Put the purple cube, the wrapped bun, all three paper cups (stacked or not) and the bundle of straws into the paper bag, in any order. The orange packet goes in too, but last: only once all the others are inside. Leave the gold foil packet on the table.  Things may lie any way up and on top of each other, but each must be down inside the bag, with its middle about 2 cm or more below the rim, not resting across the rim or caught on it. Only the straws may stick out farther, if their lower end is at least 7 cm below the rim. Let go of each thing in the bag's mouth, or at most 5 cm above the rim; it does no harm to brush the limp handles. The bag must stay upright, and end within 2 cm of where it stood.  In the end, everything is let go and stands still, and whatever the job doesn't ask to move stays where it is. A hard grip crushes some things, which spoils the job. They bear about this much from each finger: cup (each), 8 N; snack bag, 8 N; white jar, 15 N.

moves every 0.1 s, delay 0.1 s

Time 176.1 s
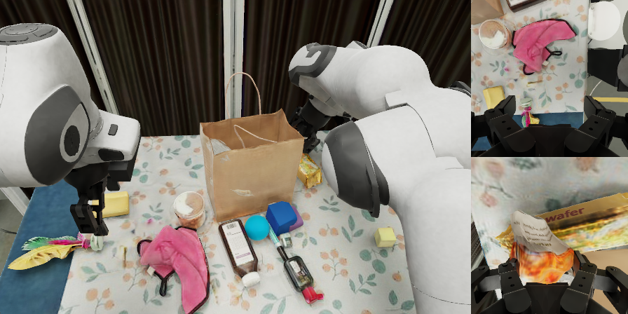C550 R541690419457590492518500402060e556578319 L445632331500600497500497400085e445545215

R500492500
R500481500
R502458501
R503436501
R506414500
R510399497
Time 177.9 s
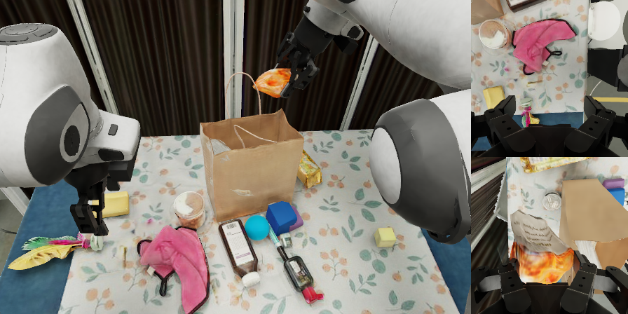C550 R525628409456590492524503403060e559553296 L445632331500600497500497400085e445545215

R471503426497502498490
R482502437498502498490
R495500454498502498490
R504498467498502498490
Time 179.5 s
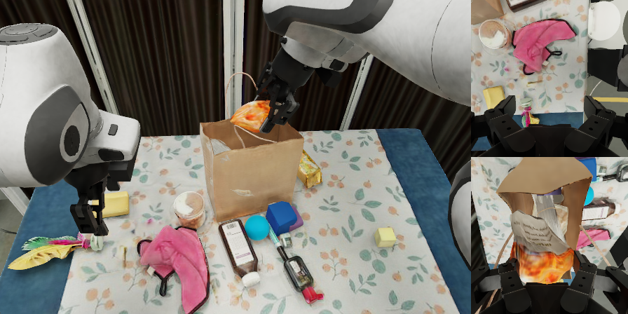C550 R514629385457590490522500403060e562543277 L445632331500600497500497400085e445545215

R500502504
R500502504
R500502504
R500502503
R500501503
R500499503
R500498503
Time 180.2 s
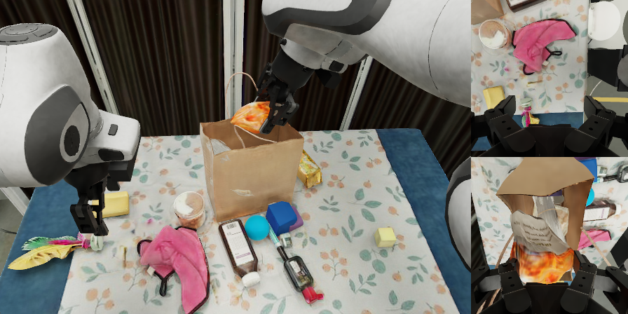C550 R514630386458590490522499403060e562543277 L445632331500600497500497400085e445545215

R500498503
R500498502
hold
hold
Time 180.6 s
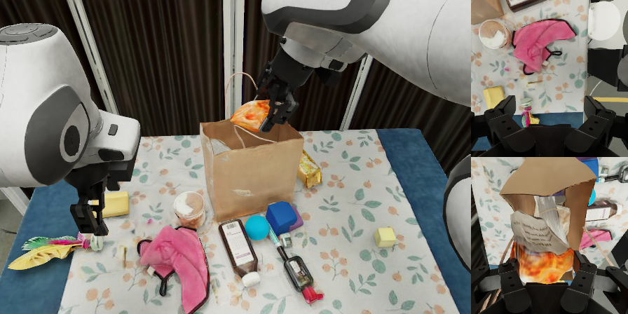C550 R514630386458590490522500403060e562543278 L445632331500600497500497400085e445545215

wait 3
R500505500500498500490
R501511501
R501515501
R501518501
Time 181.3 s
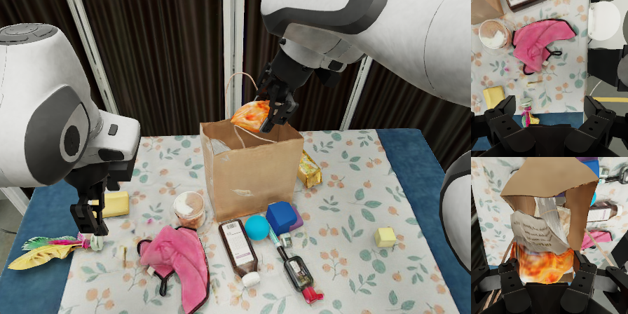C550 R514631387458590490523500403060e562543279 L445632331500600497500497400085e445545215

R500513502500499501525
R500508502501499501525
R499503502502500502525
R499500502502500502516
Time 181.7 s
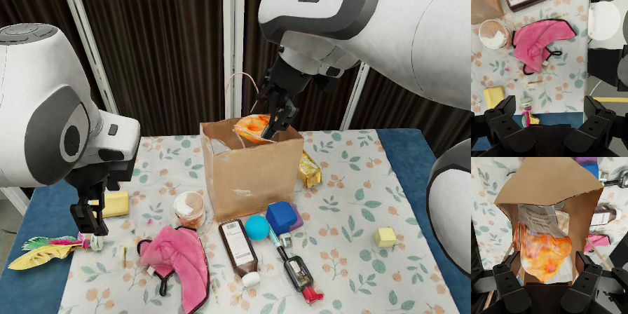C550 R515635386459591488524498403073e561544280 L445632331500600497500497400085e445545215

R499499502502500502507
R499499502
R499499501
hold
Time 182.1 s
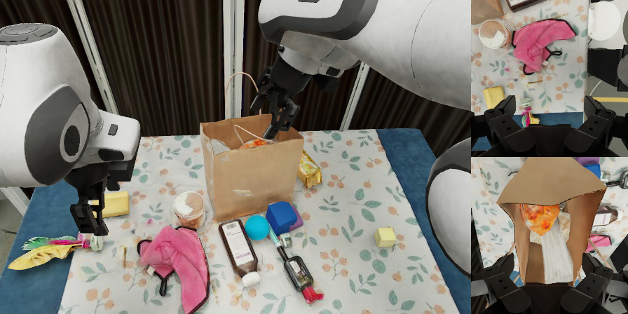C550 R515635387459591489525499403085e561544280 L445632331500600497500497400085e445545215

hold
hold
R499501498
R499501498
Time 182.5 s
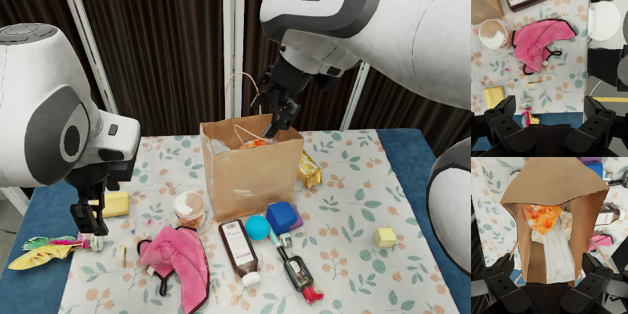C550 R515635388458590489525500403085e561544280 L445632331500600497500497400085e445545215

R499501498
R499501498
R504496498
R509491498
R526488493
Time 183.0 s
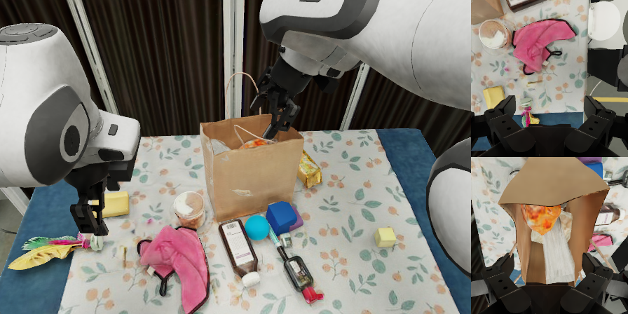C550 R515635387458590489524500403085e561544280 L445632331500600497500497400085e445545215

R541485488
R565482478
R584479471
R590478467
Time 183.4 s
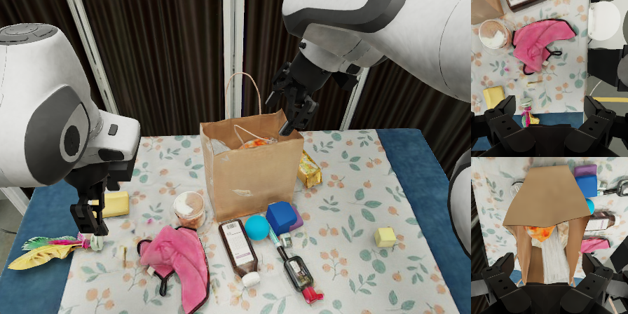C550 R526632387457590491524501403085e565543278 L445632331500600497500497400085e445545215

R587478466
R568483469
R551487474498498498500
R528493481498498498500
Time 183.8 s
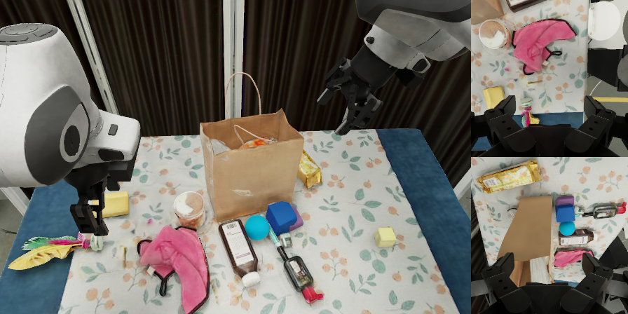C550 R551626382456589492523502403085e572540271 L445632331500600497500497400085e445545215

R513497487498498497500
R505500490497498497500
R503501492497498497500
R503500492497498497500
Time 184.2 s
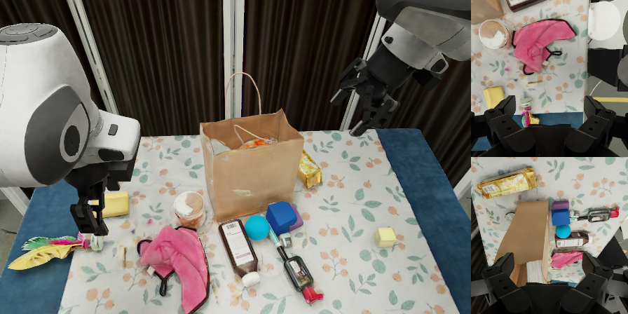C550 R556625380455589492523503403085e573540268 L445632331500600497500497400085e445545215

R504500493498498497500
R503499494498499498500
R502498496
R502497498
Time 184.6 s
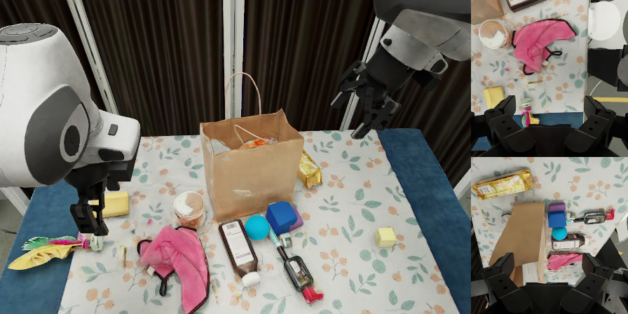C550 R556626378457590490525501403085e573540268 L445632331500600497500497400085e445545215

R502497499
R501498500
hold
hold
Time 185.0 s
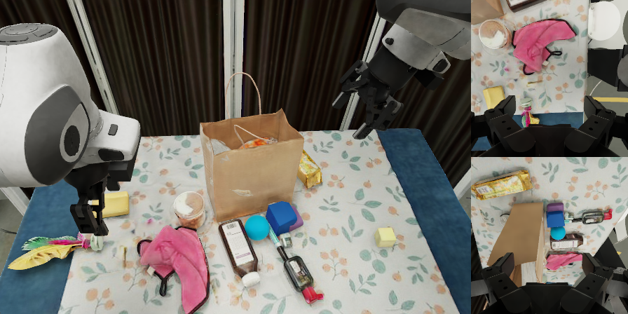C550 R557625377457590489525500403085e573539268 L445632331500600497500497400085e445545215

hold
hold
hold
hold
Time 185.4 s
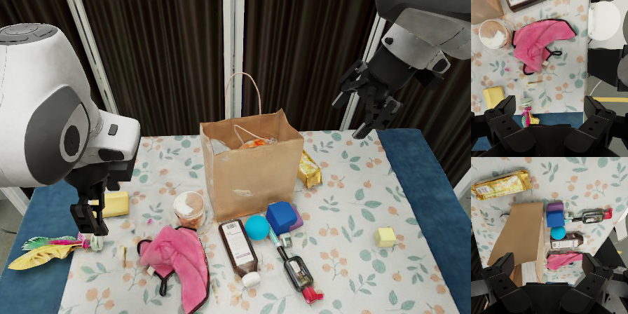C550 R557625377457590489524500403085e573539268 L445632331500600497500497400085e445545215

hold
hold
hold
hold
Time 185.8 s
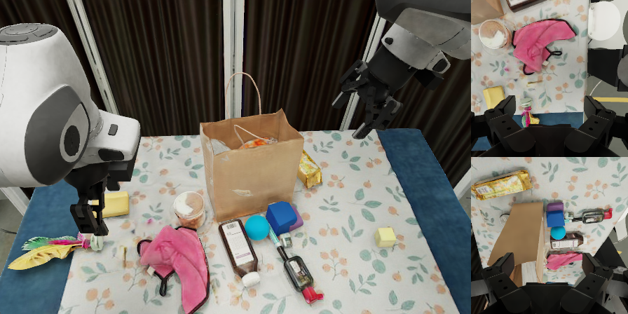C550 R557625377457590489524500403085e573539268 L445632331500600497500497400085e445545215

hold
hold
hold
hold
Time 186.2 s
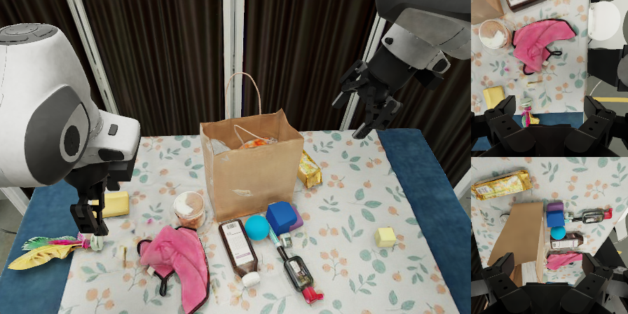C550 R557625377457590489524500403085e573539268 L445632331500600497500497400085e445545215

hold
hold
hold
hold
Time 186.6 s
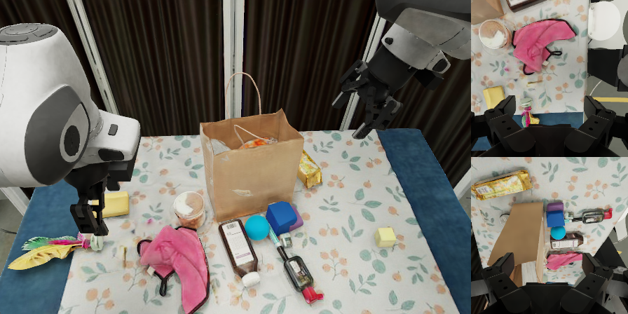C550 R557625377457590489524500403085e574539268 L445632331500600497500497400085e445545215

done
